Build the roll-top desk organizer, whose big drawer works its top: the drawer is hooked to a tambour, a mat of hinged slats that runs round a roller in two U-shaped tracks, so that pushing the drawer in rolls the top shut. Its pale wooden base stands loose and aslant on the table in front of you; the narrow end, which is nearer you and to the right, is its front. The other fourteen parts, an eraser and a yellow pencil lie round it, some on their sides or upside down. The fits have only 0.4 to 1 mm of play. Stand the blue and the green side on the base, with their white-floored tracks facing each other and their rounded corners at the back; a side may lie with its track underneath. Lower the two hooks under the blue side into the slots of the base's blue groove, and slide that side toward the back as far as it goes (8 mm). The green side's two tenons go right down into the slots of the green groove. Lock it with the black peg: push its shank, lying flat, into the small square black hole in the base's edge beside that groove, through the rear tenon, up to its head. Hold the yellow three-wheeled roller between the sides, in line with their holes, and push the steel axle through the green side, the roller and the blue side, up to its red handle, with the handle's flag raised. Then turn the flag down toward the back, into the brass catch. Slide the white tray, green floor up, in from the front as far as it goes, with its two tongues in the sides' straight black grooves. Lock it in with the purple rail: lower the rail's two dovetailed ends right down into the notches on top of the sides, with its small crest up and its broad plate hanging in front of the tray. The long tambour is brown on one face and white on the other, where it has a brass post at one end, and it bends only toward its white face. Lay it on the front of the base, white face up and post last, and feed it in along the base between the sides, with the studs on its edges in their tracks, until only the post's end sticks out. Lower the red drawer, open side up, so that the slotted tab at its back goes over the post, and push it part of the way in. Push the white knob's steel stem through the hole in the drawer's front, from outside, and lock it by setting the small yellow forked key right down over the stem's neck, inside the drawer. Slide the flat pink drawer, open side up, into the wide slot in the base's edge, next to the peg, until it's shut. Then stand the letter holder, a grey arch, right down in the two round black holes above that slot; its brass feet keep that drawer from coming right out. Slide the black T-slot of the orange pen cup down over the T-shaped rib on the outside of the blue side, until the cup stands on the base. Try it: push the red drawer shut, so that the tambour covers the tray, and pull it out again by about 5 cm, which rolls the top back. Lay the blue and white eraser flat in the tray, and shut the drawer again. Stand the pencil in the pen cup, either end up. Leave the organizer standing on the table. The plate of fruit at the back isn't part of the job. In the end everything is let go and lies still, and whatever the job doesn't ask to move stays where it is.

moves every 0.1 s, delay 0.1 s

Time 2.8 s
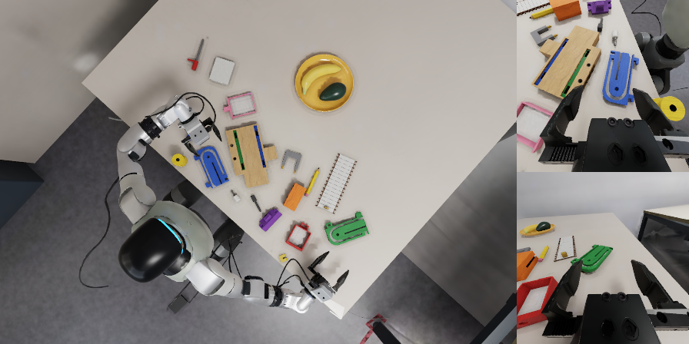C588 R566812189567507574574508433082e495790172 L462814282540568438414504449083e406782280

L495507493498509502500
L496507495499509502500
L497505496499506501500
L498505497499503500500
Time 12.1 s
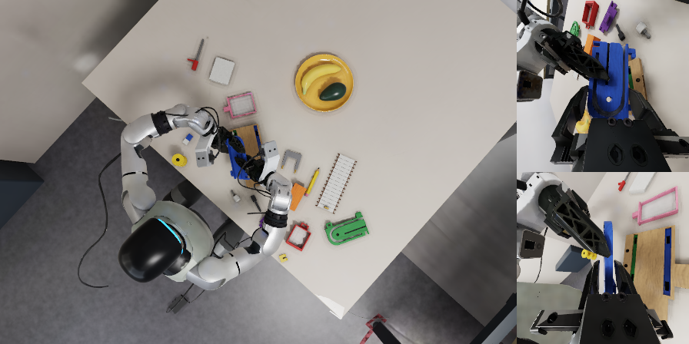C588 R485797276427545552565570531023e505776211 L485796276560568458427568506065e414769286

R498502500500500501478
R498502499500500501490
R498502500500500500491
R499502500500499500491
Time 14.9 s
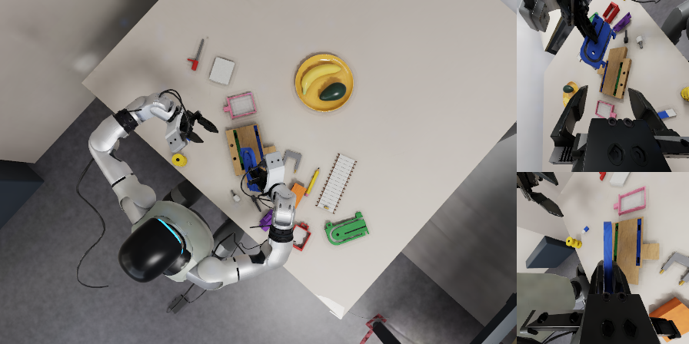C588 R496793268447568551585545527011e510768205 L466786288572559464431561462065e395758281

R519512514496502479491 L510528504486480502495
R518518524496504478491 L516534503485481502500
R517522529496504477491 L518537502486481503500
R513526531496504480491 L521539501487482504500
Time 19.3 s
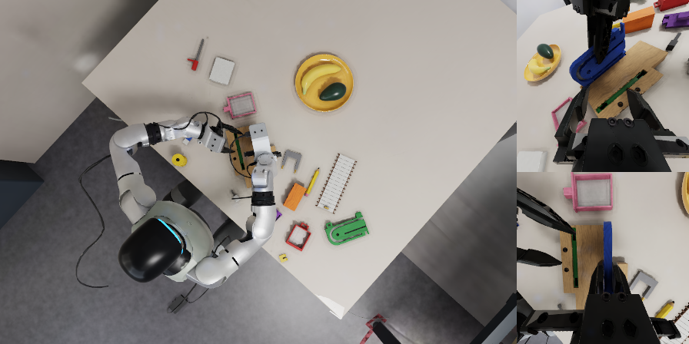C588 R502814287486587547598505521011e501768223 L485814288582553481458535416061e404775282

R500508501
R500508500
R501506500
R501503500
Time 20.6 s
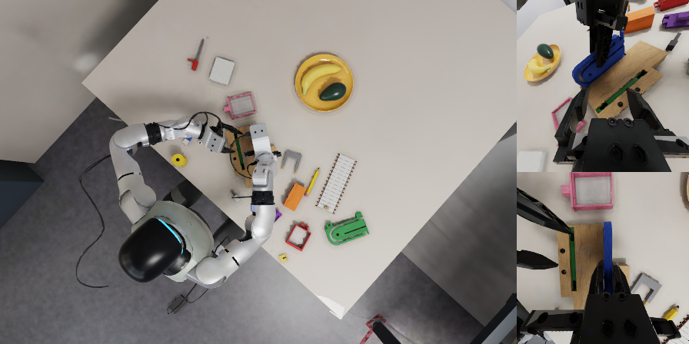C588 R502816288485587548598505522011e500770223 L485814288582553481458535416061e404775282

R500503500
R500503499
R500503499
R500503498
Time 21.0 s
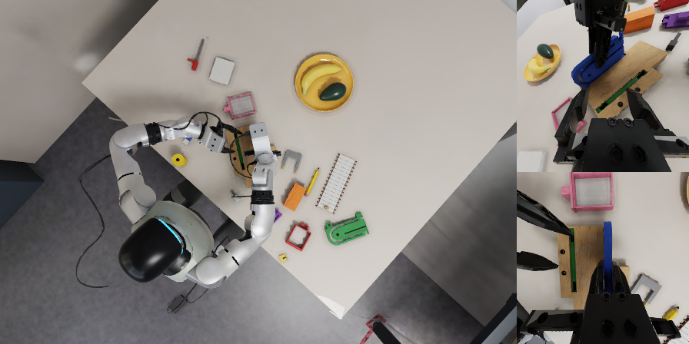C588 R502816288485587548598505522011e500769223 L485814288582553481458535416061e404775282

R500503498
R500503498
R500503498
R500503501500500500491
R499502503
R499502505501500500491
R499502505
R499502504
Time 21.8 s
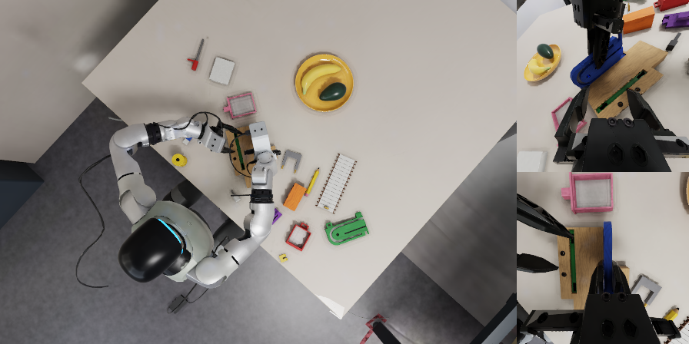C588 R501816289485586548598505522011e499769224 L485814288582553481458535416061e404775282

R500502503
R500502502
R499502502
R499502501
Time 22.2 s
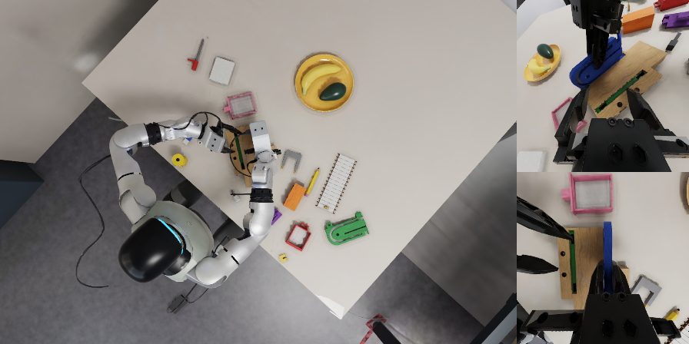C588 R502816290484586548598506521011e499769225 L485814288582553481458535416061e404775282

R499502501
R499502502
R499502502
R499502501501500500514
R499502501501500500509
R499502501500500500506
hold
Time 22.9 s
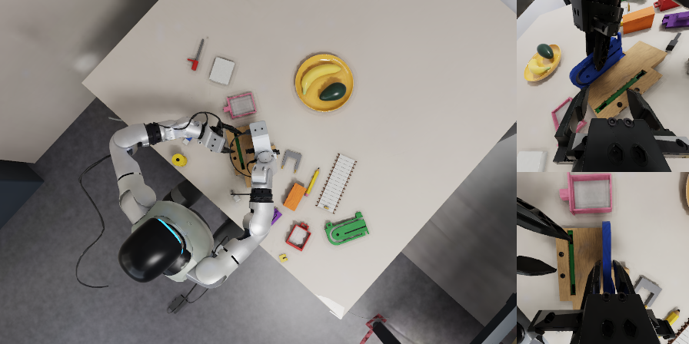C588 R501817290485586548598505521019e498770225 L485814288582553481458535416061e404775282

hold
R501498501
R501487497
R502476493
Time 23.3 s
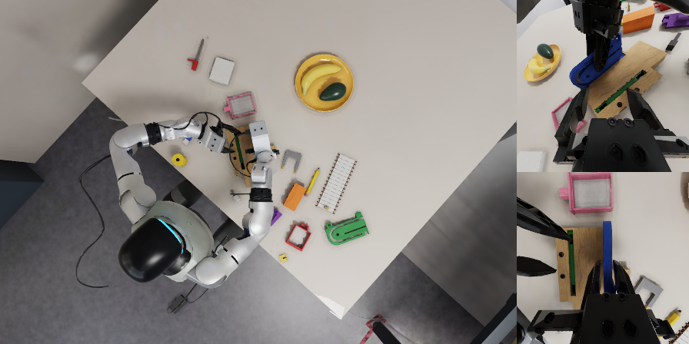C588 R502817290486586548598505521019e499769224 L485814288582553481458535416061e404775282

R503470489500501502500
R503470488501502503500
R512468482503508505500
R519465478505513506500
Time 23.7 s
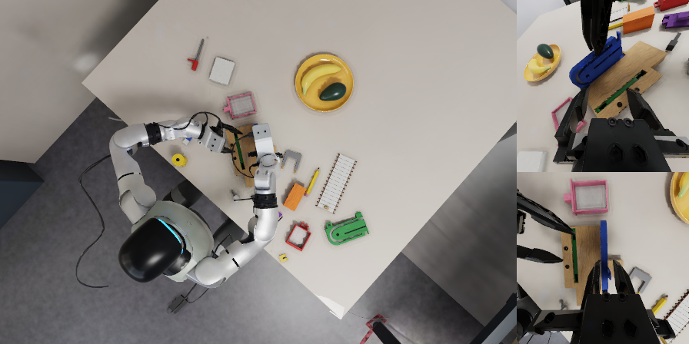C588 R504808286486586549598505519019e503766221 L485814288582553481458535416061e404775282

R525469475506517506515
R522476475505515507515
R519481480505513505509
R523485479504513504518
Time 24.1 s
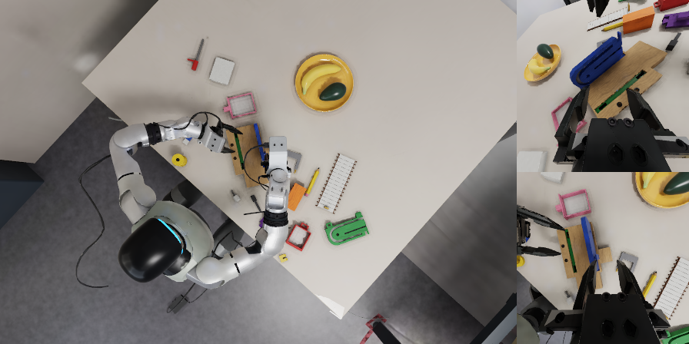C588 R516798276494582556600509497033e508766211 L485814288582553481458535416061e404775282

R524490477504514505517
R527492476504514504510
R525494476504513504517e508497473
R527495474503514502516e508494470
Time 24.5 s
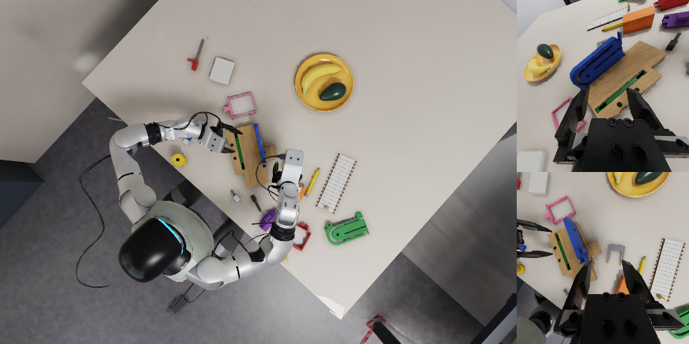C588 R525795267501580560597513481057e511768204 L485814288582553481458535416061e404775282

R527498473503514503510
R523503475503513504518
R526502473503514503517
R527500473503514502509
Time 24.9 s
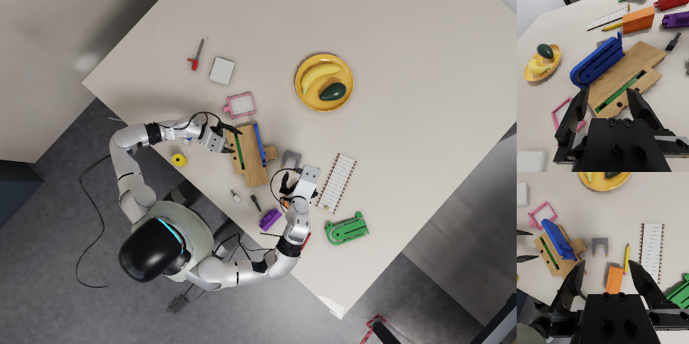C588 R536796257510580560592515464081e512767195 L485814288582553481458535416061e404775282

R518499482503509501500
R518501481502509501500e500495481
R521503476502511501500e499495479
R526506469501514501500
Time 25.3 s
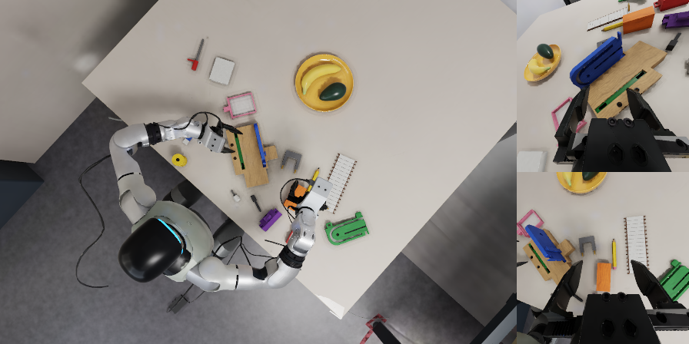C588 R544796248519578559587514453082e512767189 L485814288582553481458535416061e404775282

R517506479501510502500
R518503479502511501500
R521504474502513501500
R526507467501516500500
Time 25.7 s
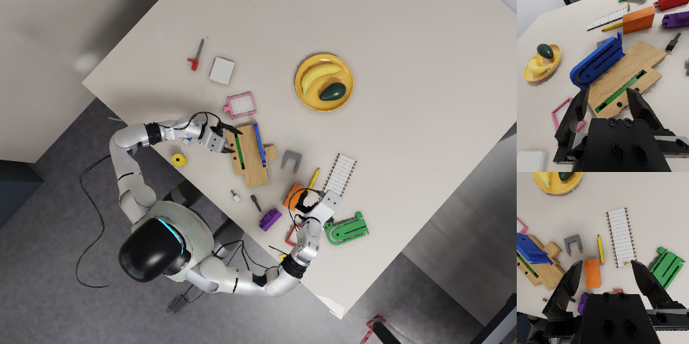C588 R550799240526579556580515442082e511766183 L485814288582553481458535416061e404775282

R526506466501516499500
R526507465501517499500
R524506467501516499500
R522509467500517498500
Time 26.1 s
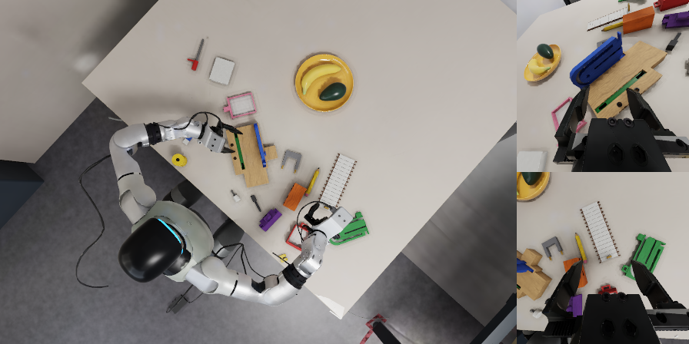C588 R557802229535579550569514429082e510767178 L485814288582553481458535416061e404775282

R522511465499518498500
R518509470500516498500
R516511473500516497500
R513514475499516497500
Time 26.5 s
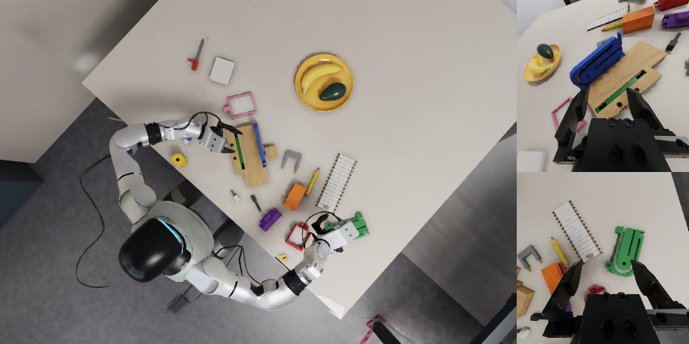C588 R564807217547579540554510416082e508769174 L485814288582553481458535416061e404775282

R511514477499515497500
R507507487500509498500
R505507490500509498500
R504509492499509499500
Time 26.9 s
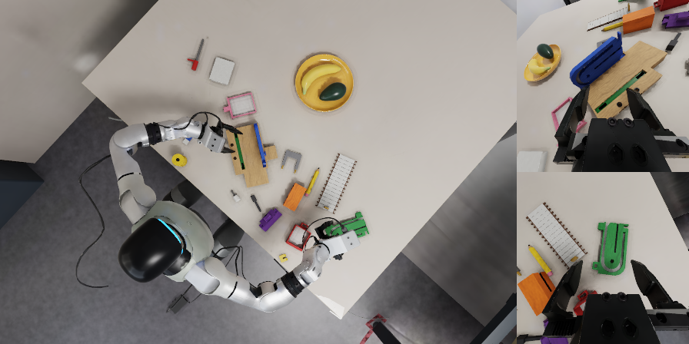C588 R567811212554578531542507410082e507773173 L485814288582553481458535416061e404775282

R503512492499509499500
R503509492499508499500
R502507491499507499500
R502506493499504500500
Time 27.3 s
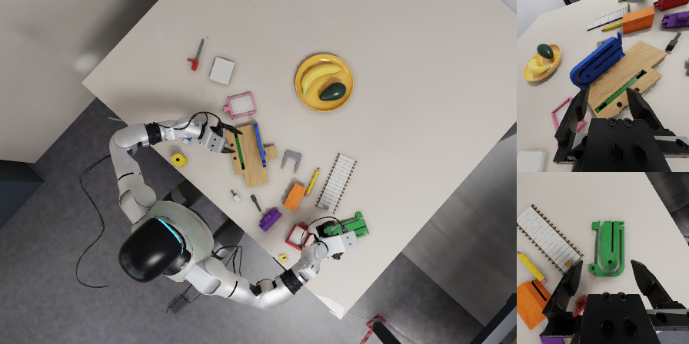C588 R567815210558577525535505406082e506775174 L485814288582553481458535416061e404775282

R502507494
R502509495
R502510495
R502507496
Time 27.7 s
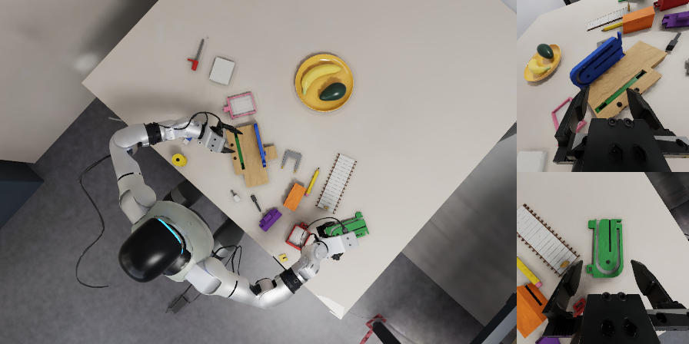C588 R568817210558578524533505406082e506776174 L485814288582553481458535416061e404775282

R501503496
R501502495
R501500496
R500501496
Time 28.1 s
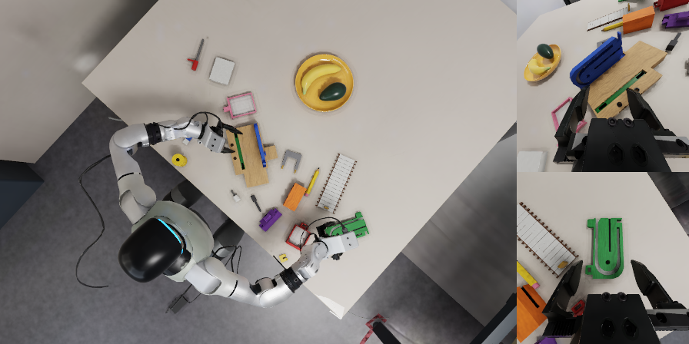C588 R568818210558578524533505406082e506776174 L485814288582553481458535416061e404775282

R500501496
R500500496
R501500497
hold
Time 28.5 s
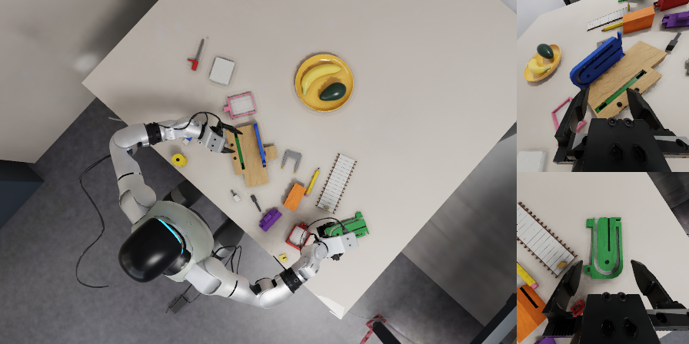C588 R568818209558578524533504406082e506776174 L485814288582553481458535416061e404775282

hold
hold
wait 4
R503507500
R507513501
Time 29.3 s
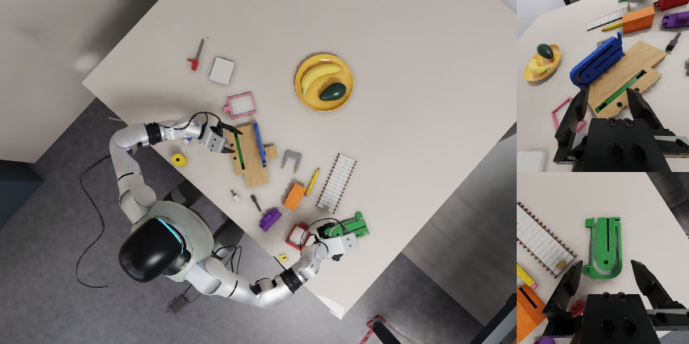C588 R568818209558578524533505406082e506776174 L485814288582553481458535416061e404775282

R509519502
R508521504
R506518503
R505513502
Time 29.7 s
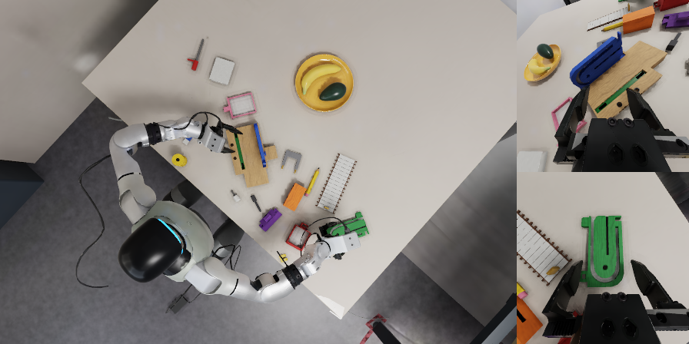C588 R571825209558578524532505405082e506778178 L485814288582553481458535416061e404775282

R503507502
R501505503
R500503504500500500460
R500501505500500500460
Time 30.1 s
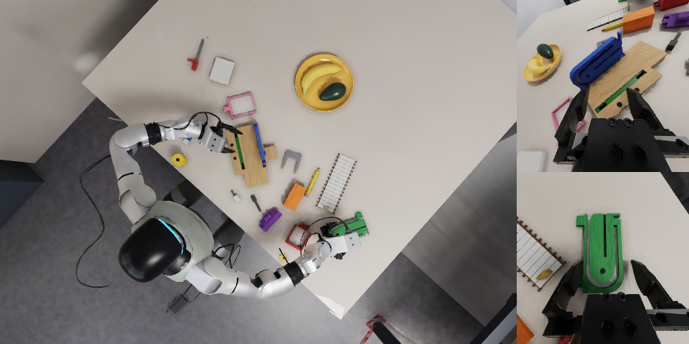C588 R572827208558578523532504405075e507779180 L485814288582553481458535416061e404775282

R500500504500500500460
R499500504500499500460
R499500504500499500460
R499500504500499500460
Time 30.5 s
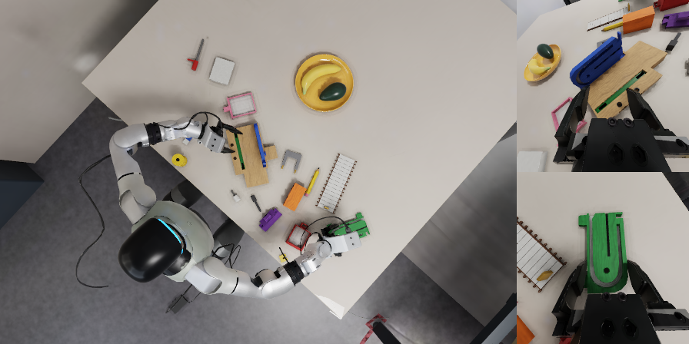C588 R572827209558578523531505405066e507779180 L485814288582553481458535416061e404775282

R498490504
R497480503
R495474505502495497490
R493474504502490494490
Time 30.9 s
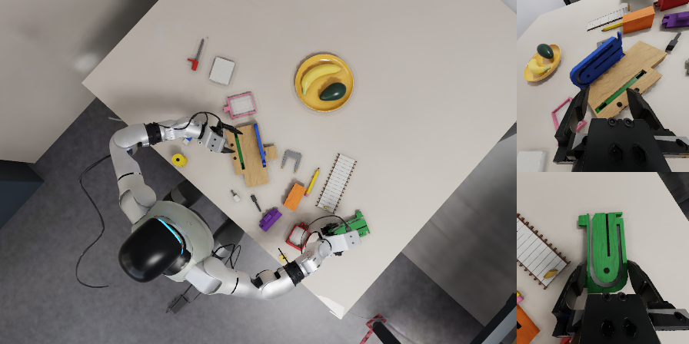C588 R572822210559578524533503406066e506777177 L485814288582553481458535416061e404775282

R489476505502485490490
R488473509503482488490
R486471513505480487490
R485468514505479486490
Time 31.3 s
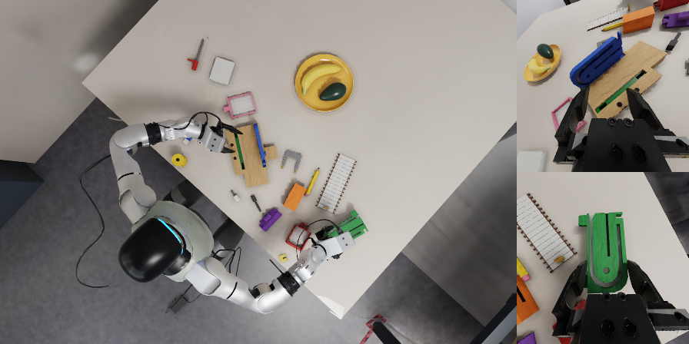C588 R568817210561572533548499412066e504775170 L485814288582553481458535416061e404775282

R484469513504479485490
R483469513504480485490
R482470514504480485490
R481470514504480485490
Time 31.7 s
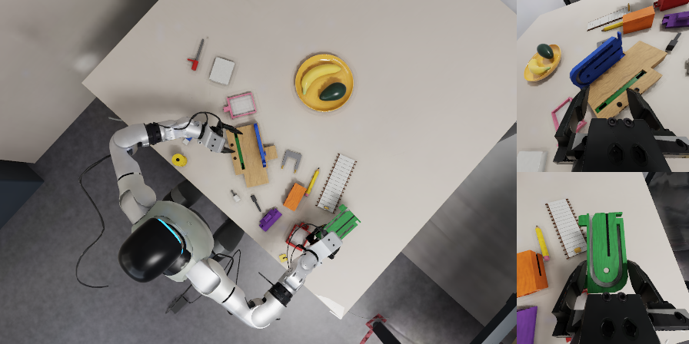C588 R561810213560563549568494427066e500771161 L485814288582553481458535416061e404775282

R480470514504479484490
R479471513504479484490
R478471514505479484490 L497498499501502500500
R477471514504479485490 L494496499503504499500
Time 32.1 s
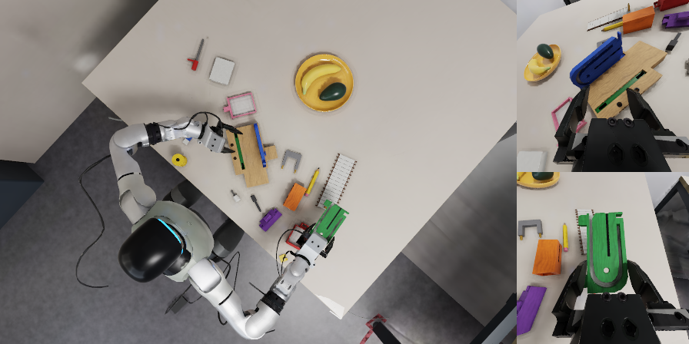C588 R551803217553552567583483447066e495766155 L485814288582554481458536417061e403775282

R475472514504479484490 L491493498504506499492
R474474513504479484490 L490492497505507498492
R473476513504480485490 L487488495507511498492
R473477512503480485490 L484485493509514497500
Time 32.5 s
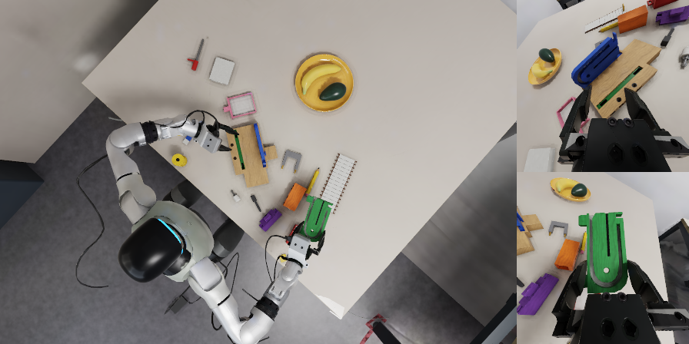C588 R542796221542542580590471468066e491763152 L481811288581554478452541423052e401772282

R471479512503480485490 L482481491511517497494
R470480511503480486490 L482480489512518496500
R469482510502480486490 L483479488512519496500
R469483510502480486490 L484478487512519496500
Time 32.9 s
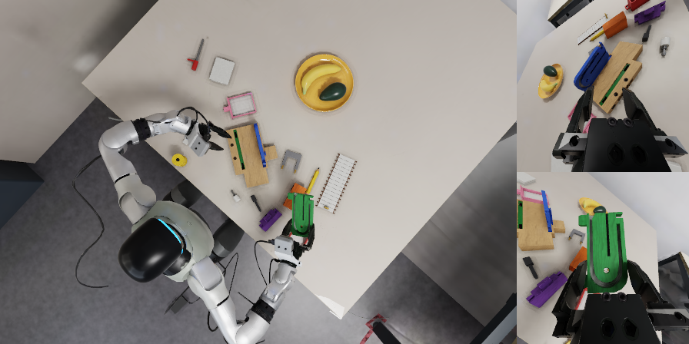C588 R533790225530535589590459486066e489763151 L476805285579555471441552438046e398768282

R469484509502480486490 L484478486512519496500
R469485509502480487490 L485477486513519496500
R469487508501480487490 L487476485513519496500
R469487508501480488490 L488475485512519496500
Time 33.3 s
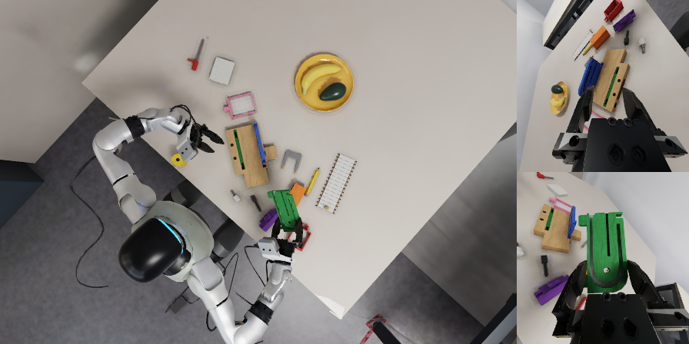C588 R520784229510530595582443509066e488763150 L470796280572557461431563464046e396763281

R469487508502480488490 L488475484512519496500
R468487508502480488490 L488475484512519496500
R469489508502480487490 L489475484512518496500
R469490507501480488490 L490474483511518496500
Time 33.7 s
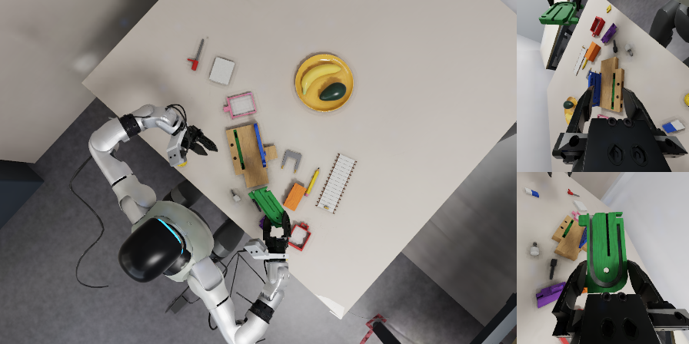C588 R511780232494527596569432524066e489763151 L466789275566560455429569488046e395759281

R470491507501481488490 L491474483511518496500
R470492506500481489490 L492474483511518496500
R471493506501481489490 L493475483511518496500
R472494505500480489490 L493475483511518497500
